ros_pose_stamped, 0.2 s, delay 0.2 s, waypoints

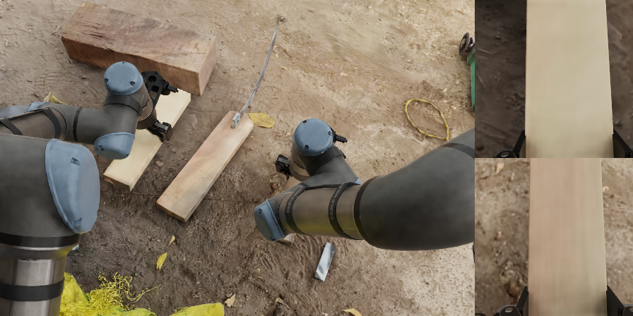R 611 -267 65, 23 -13 -96, -43 -90 2, 68. L 763 121 54, 23 -10 -97, -44 -90 -1, 75. Camera -18 -7 1160, 54 -8 -84, -4 -100 7
right_pose: {position: {x: 0.6114, y: -0.2674, z: 0.0654}, orientation: {x: 0.967, y: -0.219, z: 0.127, w: 0.038}}
right_gripper: {position: 0.0678}
left_pose: {position: {x: 0.7629, y: 0.1211, z: 0.0542}, orientation: {x: 0.966, y: -0.224, z: 0.126, w: 0.022}}
left_gripper: {position: 0.0747}

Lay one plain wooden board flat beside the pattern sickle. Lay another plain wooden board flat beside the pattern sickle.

right_pose: {position: {x: 0.6167, y: -0.1775, z: 0.0354}, orientation: {x: 0.950, y: -0.280, z: 0.131, w: 0.044}}
right_gripper: {position: 0.0275}
left_pose: {position: {x: 0.7750, y: 0.0686, z: 0.0322}, orientation: {x: 0.950, y: -0.282, z: 0.129, w: 0.032}}
left_gripper: {position: 0.0345}
